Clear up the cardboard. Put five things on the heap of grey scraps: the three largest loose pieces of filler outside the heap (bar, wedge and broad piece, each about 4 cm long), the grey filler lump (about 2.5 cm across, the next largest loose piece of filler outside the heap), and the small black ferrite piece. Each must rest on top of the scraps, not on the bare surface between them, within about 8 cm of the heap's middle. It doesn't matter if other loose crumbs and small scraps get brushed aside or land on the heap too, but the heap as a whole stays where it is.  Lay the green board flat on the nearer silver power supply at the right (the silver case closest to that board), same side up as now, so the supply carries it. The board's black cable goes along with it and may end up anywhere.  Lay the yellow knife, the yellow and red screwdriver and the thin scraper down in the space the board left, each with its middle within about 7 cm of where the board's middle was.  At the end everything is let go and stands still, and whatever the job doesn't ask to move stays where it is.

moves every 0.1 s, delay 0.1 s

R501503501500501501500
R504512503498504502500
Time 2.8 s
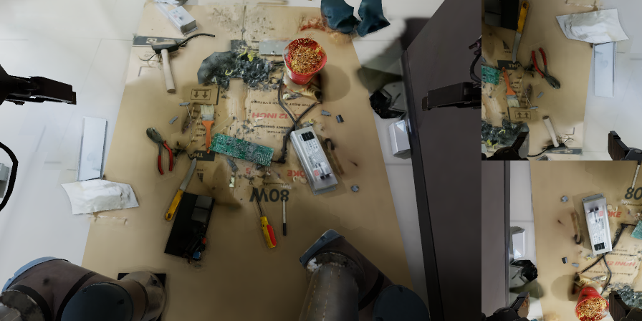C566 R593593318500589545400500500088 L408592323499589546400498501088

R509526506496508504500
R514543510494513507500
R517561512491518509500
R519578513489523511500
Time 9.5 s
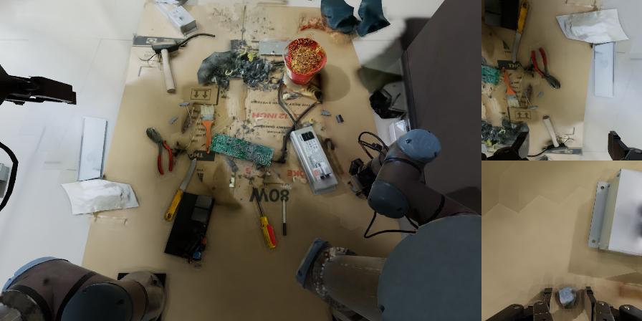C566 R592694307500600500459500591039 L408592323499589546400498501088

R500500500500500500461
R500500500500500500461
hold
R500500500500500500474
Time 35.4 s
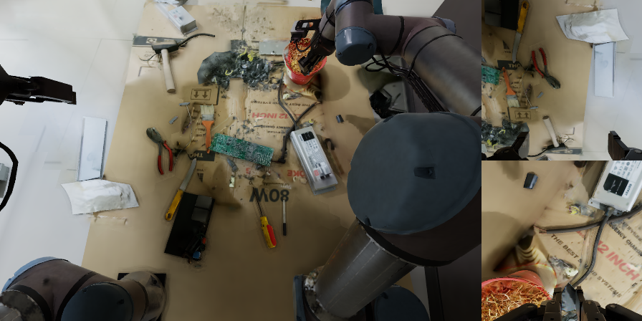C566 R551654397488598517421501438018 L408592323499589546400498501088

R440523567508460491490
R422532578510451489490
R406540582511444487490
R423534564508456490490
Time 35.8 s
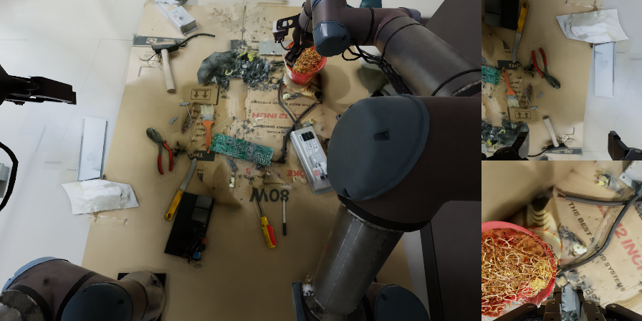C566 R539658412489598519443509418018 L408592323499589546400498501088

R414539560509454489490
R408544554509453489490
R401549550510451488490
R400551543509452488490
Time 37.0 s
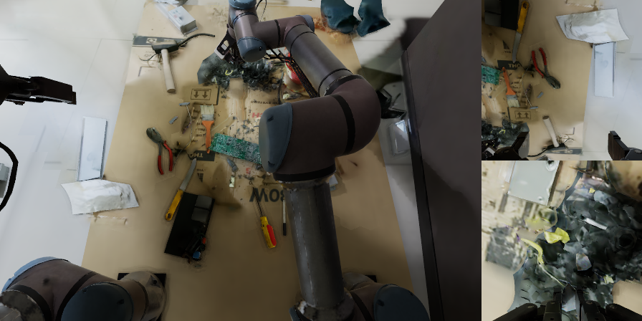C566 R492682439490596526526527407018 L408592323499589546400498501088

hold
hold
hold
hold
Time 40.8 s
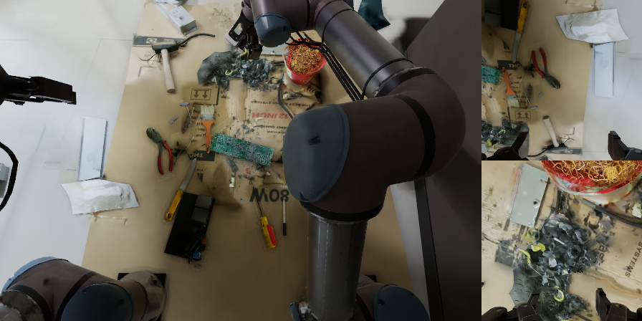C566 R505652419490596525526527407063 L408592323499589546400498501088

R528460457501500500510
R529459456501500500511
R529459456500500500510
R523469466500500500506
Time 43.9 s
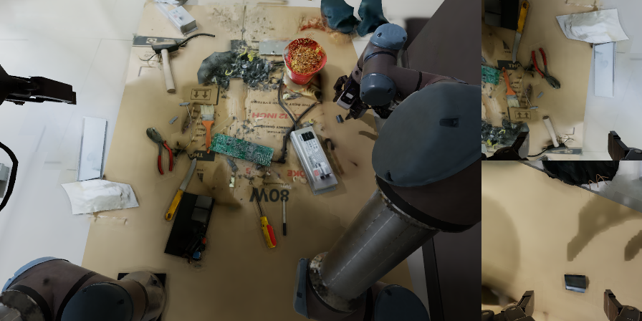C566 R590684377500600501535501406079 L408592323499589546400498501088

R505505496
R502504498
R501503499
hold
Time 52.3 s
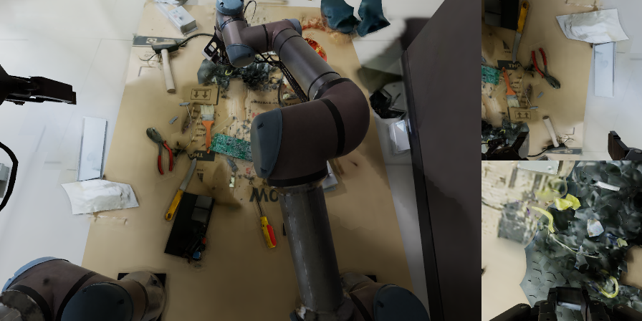C566 R480681439486594531523534409029 L408592323499589546400498501088

hold
hold
hold
hold
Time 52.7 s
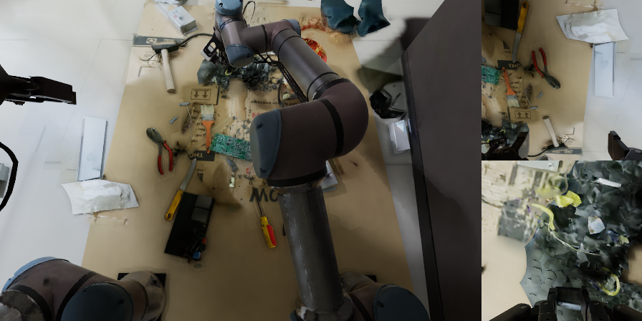C566 R479681439486594531523534409029 L408592323499589546400498501088

hold
R501502499
R501504499
R501508499
R501510500
R501511500
R501512500
R501509500500500500514
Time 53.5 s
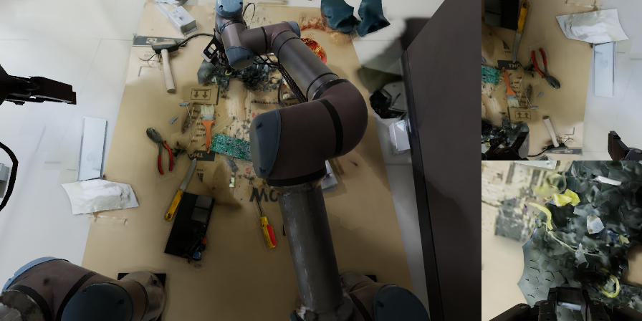C566 R479683439486594531523534409029 L408592323499589546400498501088

R501506500500500500513
R501504500500500500513
R501502500500500500513
R501502500500500500511
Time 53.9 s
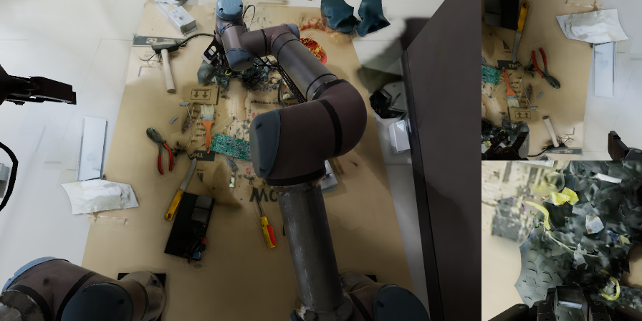C566 R479685439486594531523534409037 L408592323499589546400498501088

hold
hold
hold
hold
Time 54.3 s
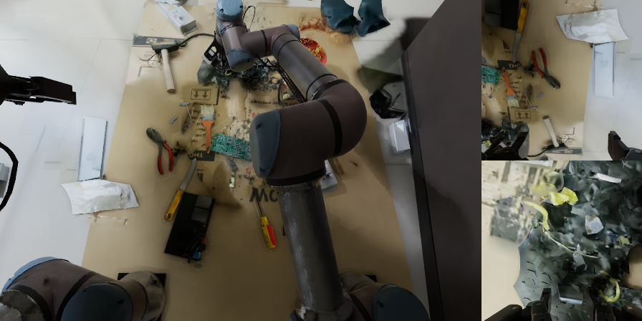C566 R480685439486594531523534409042 L408592323499589546400498501088

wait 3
R500492500
R500484500
R500472500500500500540
R499459501500500500540
R499462501501500500540
R499471501501500500540
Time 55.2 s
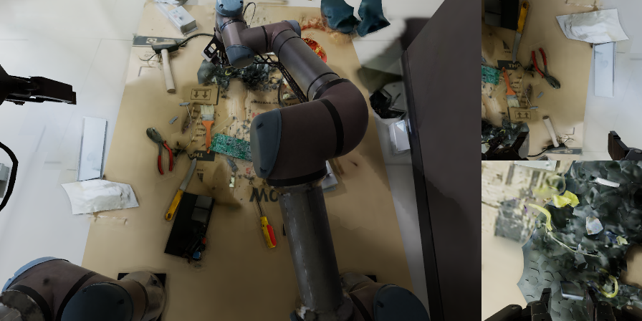C566 R480681439486594530524533409048 L408592323499589546400498501088

R500481501501500500533
R500488500501500500519
R500491500501500500505
R500494500500500500506
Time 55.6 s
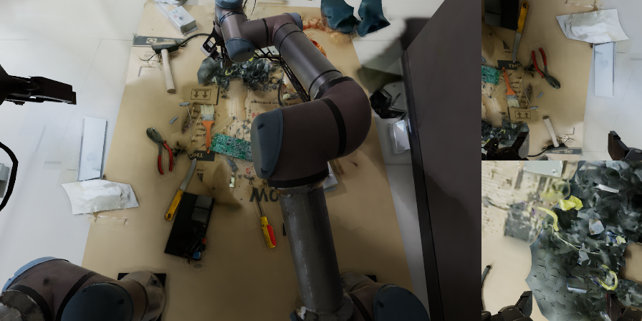C566 R480676439486594531523533409084 L408592323499589546400498501088

R499496500
hold
hold
hold
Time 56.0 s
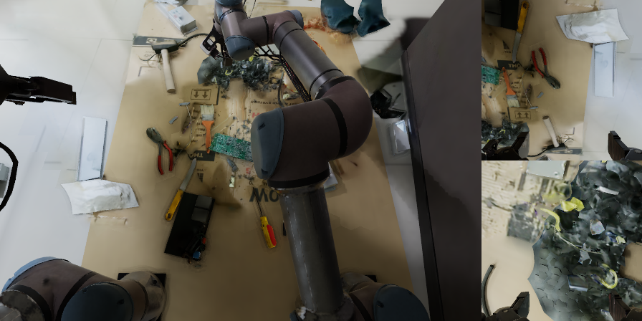C566 R480674439486594531523534409088 L408592323499589546400498501088

R500503500
R500503500
R500504500
R500504500
R500504500
R500503500
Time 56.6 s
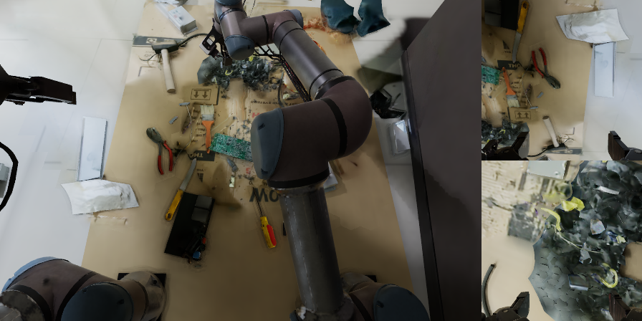C566 R480674439486594531524533409088 L408592323499589546400498501088

hold
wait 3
R501499497500501500500
R501500490499503500500
R502500478497505500500
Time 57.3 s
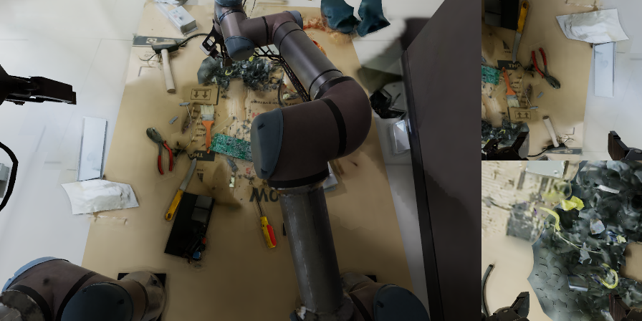C566 R480676439486594531523533409088 L408592323499589546400498501088

R503497464495508501500
R505497447493511501500
R508500431491514501500
R512501415489516500500
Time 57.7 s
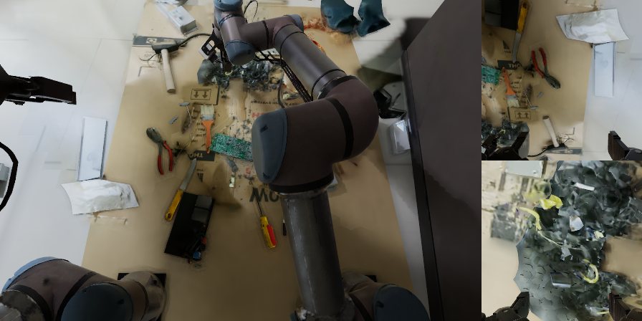C566 R480676431487595527517529406088 L408592323499589546400498501088

R515503401488518500500
R519505388487520499500
R523508377487521498500
R527510370487522498500
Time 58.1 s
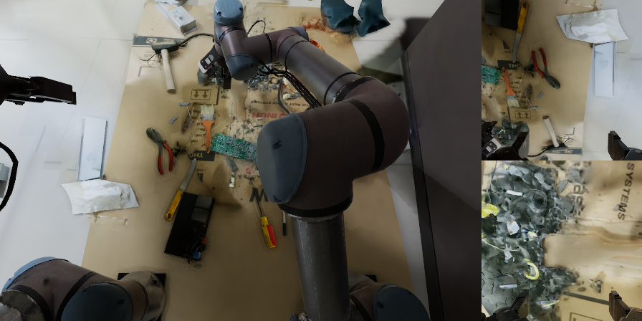C566 R483678409490598519503520402088 L408592323499589546400498501088

R522508398490517498500
R524509396490516498500
R526510396491516497500
R529512390491516496500
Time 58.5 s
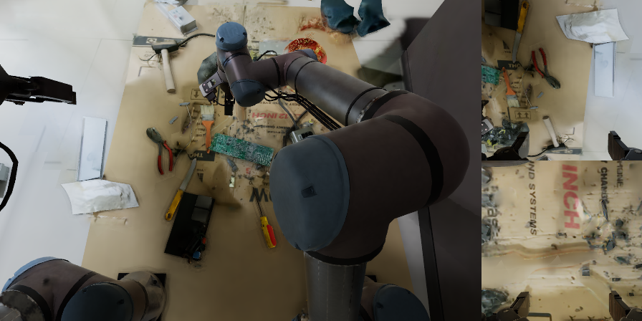C566 R488681381494599511488510401088 L408592323499589546400498501088

R530513390491516496500
R529512398492515496500
R525511414493512497500
R519508436495509498500
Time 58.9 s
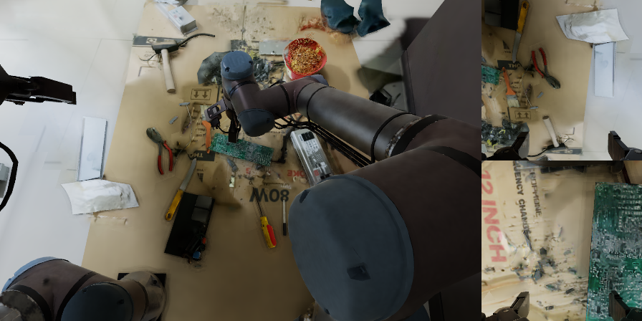C566 R495684355498600503475503403088 L408592323499589546400498501088

R513504458497506498500
R507502476499503499500
R504500488
R502499494
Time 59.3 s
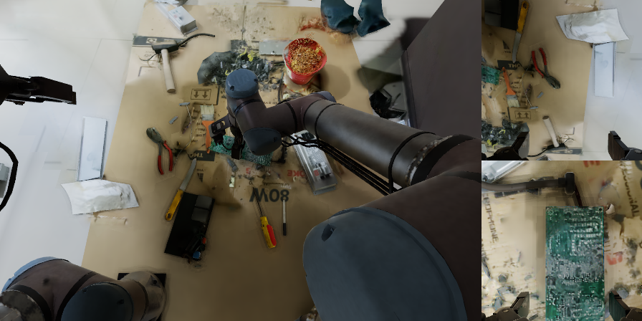C566 R498686343500600500469500405088 L408592323499589546400498501088

R501498497
R500498499
R500498500
hold
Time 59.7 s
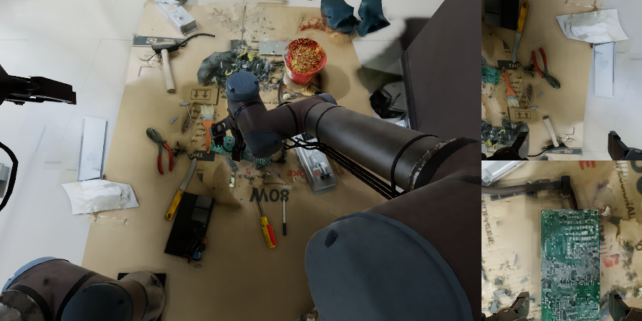C566 R498686342500600500469500405088 L408592323499589546400498501088

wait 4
R499505499
R498510498500498500500
R498515498
R499520497
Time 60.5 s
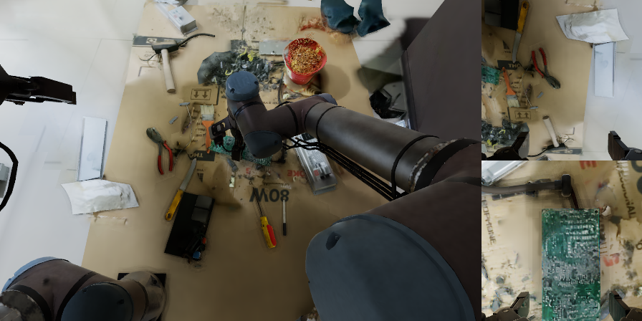C566 R498686342500600501469501405088 L408592323499589546400498501088

R500520498
R500519498
R500516498
R500514498
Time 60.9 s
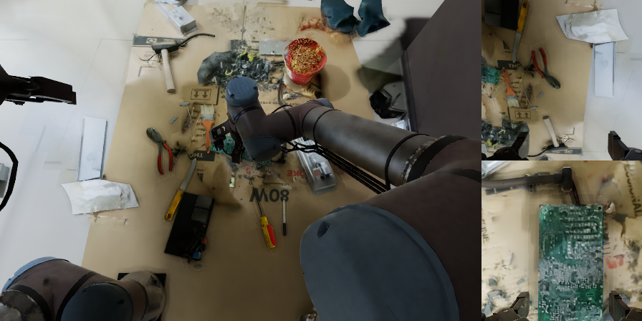C566 R498690342500600501471501404088 L408592323499589546400498501088

R500511499
R501508499
R501506499499500500460
R501504499499500500460
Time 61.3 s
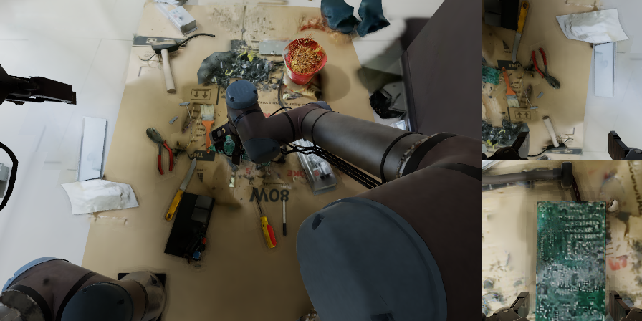C566 R498692342500600501471501404088 L408592323499589546400498501088

R501504499499500500460
R501503499
R501503499499501500460
R501502499499501500460
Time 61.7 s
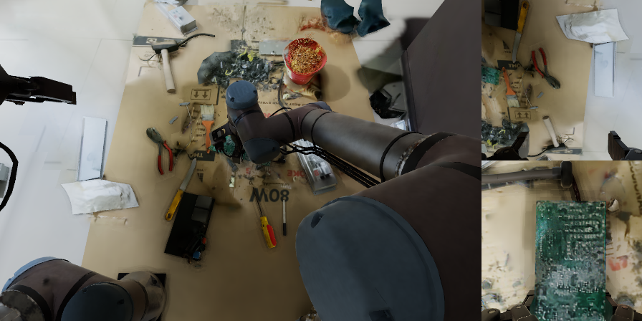C566 R498693341500600500471500404072 L408592323499589546400498501088

R501502499500501500460
R501502499500500500460
R501502499
R501502499
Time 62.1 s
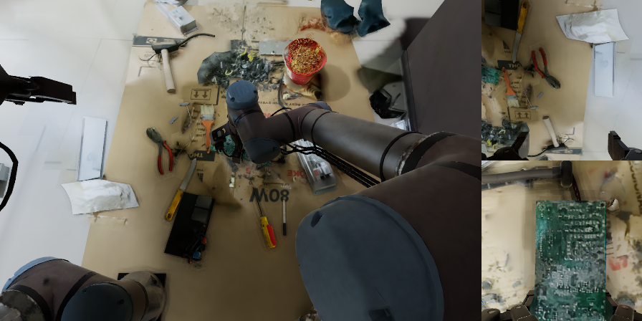C566 R498693341499600500470500404072 L408592323499589546400498501088

R501502499
R501502499
R500494499
R500486498
R494480494
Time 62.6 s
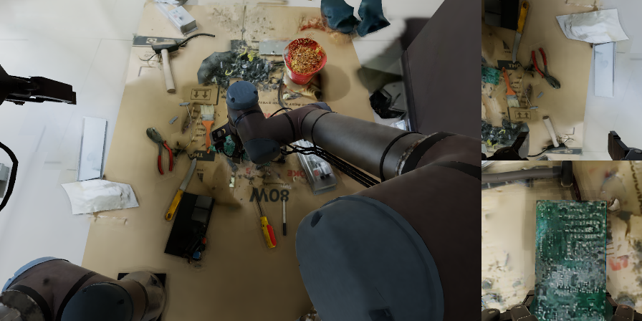C566 R498693341499600501471500404072 L408592323499589546400498501088

R488474492
R482477490
R480484488
R479489488
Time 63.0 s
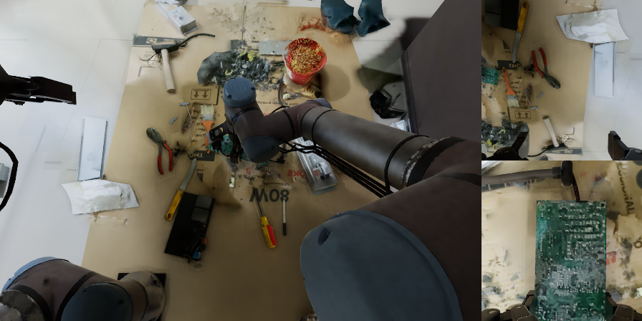C566 R496688339500600500471500404072 L408592323499589546400498501088

R478493488
R478495488
R479496488
R479497488
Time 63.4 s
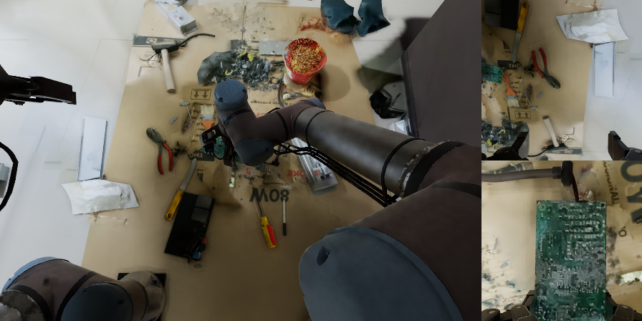C566 R491687336500600500471500404072 L408592323499589546400498501088

R479498487
R479498487
R478499487
R478499487
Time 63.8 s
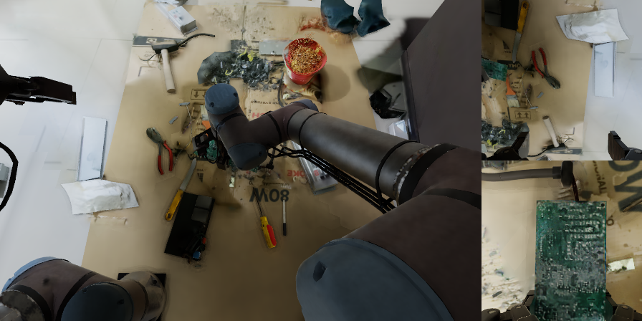C566 R486686334500600500471500404072 L408592323499589546400498501088

R479499488
R479499487
R479499487
R479499487
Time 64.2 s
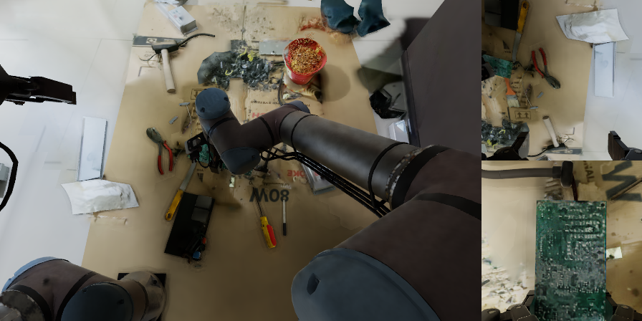C566 R481686331500600500471500404072 L408592323499589546400498501088

R478499487
R478499487
R479499487
R479499487
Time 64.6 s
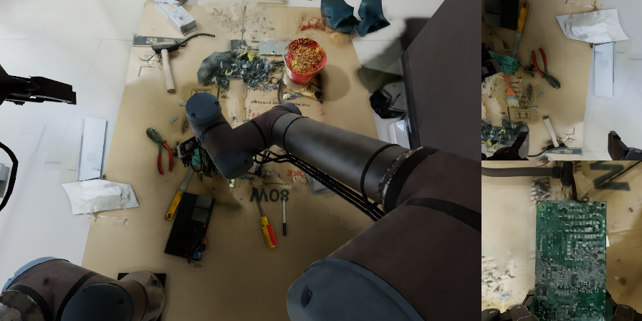C566 R476686327500600500471500404072 L408592323499589546400498501088

R479499487
R479499487
R478499487
R478499487
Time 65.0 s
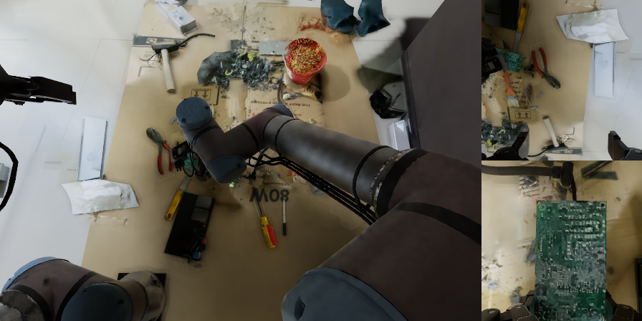C566 R471686324500600500471500404072 L408592323499589546400498501088

R479499487
R478494486
R476489486
R475472485
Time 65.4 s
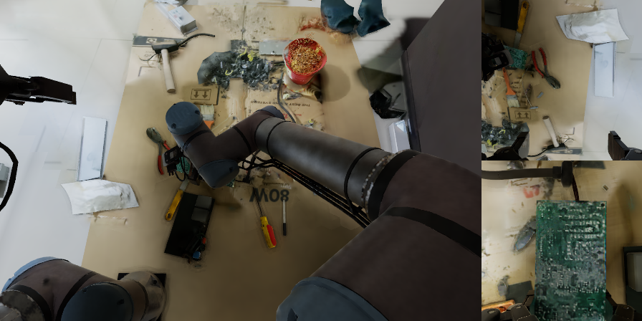C566 R466686321500600500471500404072 L408592323499589546400498501088

R474456484
R477437486
R480421488
R486411492
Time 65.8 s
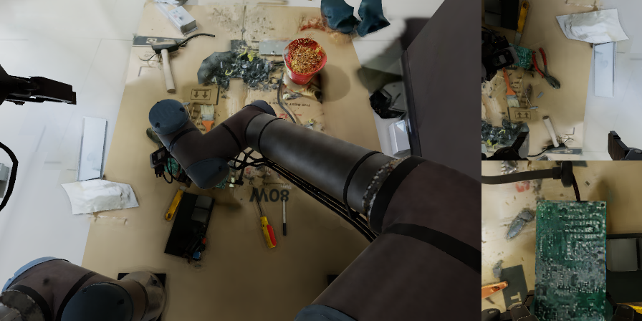C566 R460678318500600500471500404072 L408592323499589546400498501088

R491429495
R495425497
R498424498
R499417499
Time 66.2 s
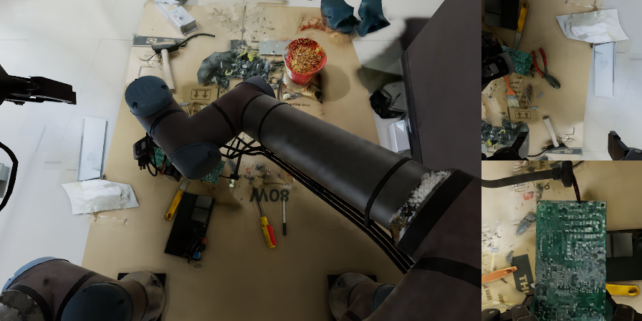C566 R458660317500600500471500404072 L408592323499589546400498501088

R499433499
R499452499
R499471499
R499484499
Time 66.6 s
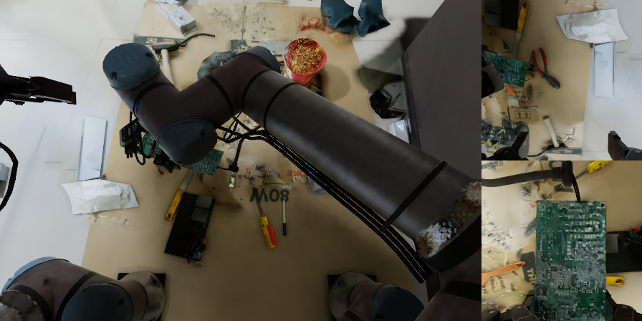C566 R457644316500600500471500404072 L408592323499589546400498501088

R500492499
R500498500
R500502500
R500504500
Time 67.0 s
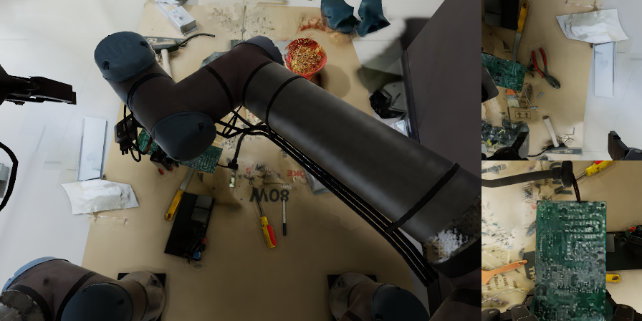C566 R457640316500600500471500404072 L408592323499589546400498501088

R500505500
R500505500
R500504500
R500503500
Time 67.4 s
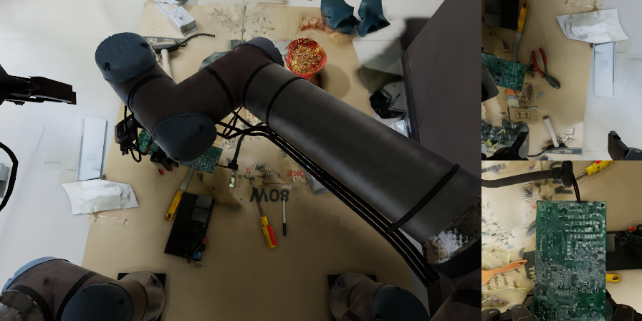C566 R457640316499600501471500404072 L408592323499589546400498501088

R500502500
hold
hold
hold
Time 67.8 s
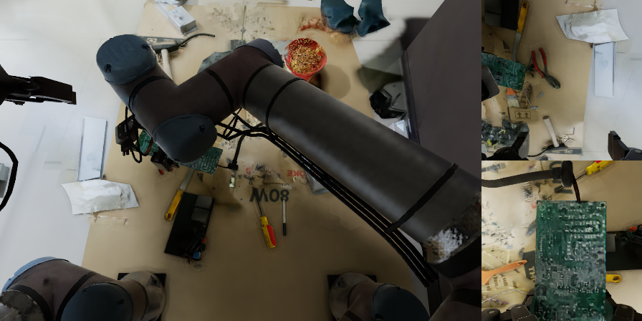C566 R457641316500600500471500404072 L408592323499589546400498501088

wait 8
R507500505500503500490
R526501517500509500490
R556503534500518500490
R592505551500529500490
R627508560500539500490
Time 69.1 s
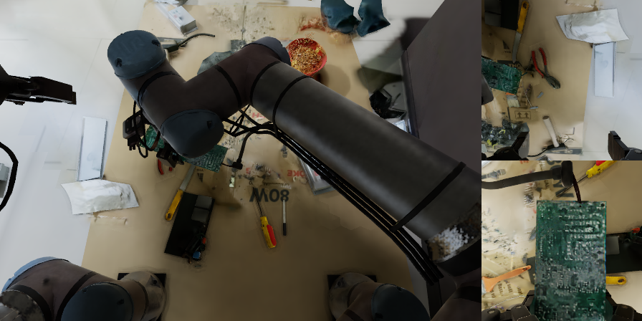C566 R463641320500600500464500407072 L408592323499589546400498501088

R608507549500533500490
R628510546500539500490
R595507530500529500490
R618511527500537500490
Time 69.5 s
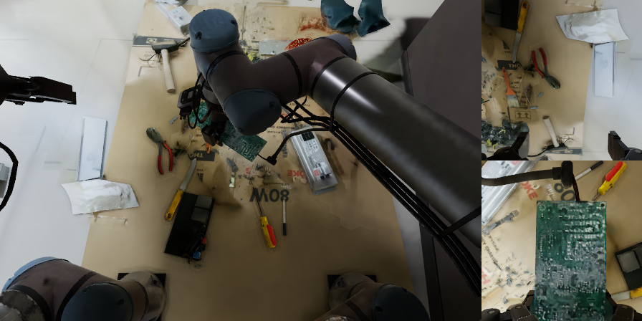C566 R491643332500600500439500421072 L408592323499589546400498501088

R636514520500543500490
R613512514500536500490
R624515505500540500490
R624517495500541500490
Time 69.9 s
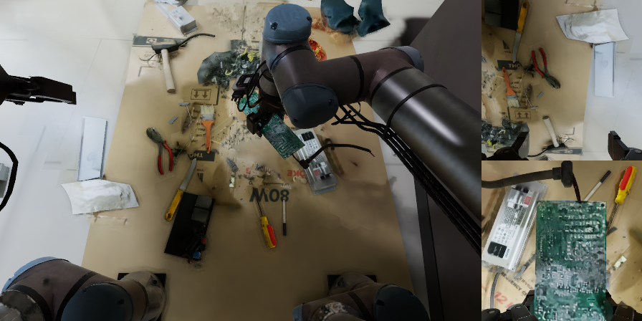C566 R520646338500600500417500444072 L408592323499589546400498501088

R623518488500542500490
R611518483500539500490
R585515483500531500490
R556510486500521500490
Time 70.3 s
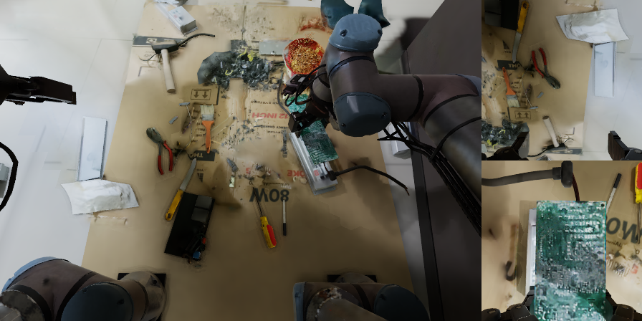C566 R548650336500600500403500474072 L408592323499589546400498501088

R532506491500512500490
R517504495500506500490
R508502497500503500490
R504501499
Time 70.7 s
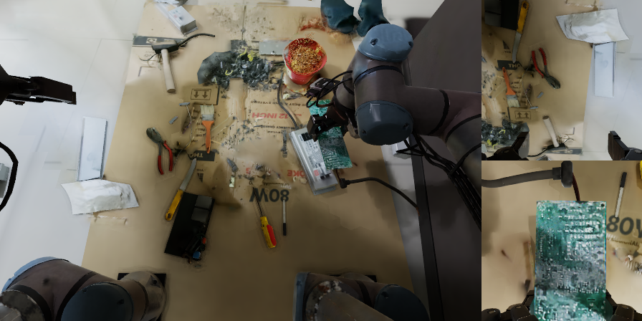C566 R558651333500600500401500487072 L408592323499589546400498501088

R502501499
hold
hold
hold
